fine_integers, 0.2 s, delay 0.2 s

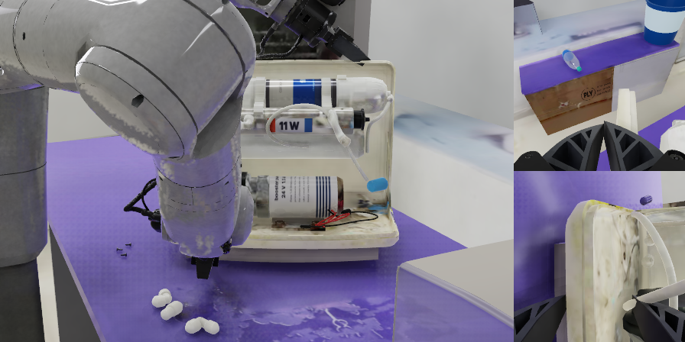R 294 -67 62, 34 82 -47, 28 39 88, 50. L 629 35 297, 73 -38 -57, -47 -89 0, 11. Camera -54 -954 468, 41 86 -31, 90 -43 1
29402,-6698,6198,6374,24973,15295,4958,62898,3452,29685,25319,-6266,13181,1056

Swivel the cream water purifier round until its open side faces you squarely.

28496,-5069,5893,7145,24770,15207,4582,62913,898,29175,24586,-7491,12688,0
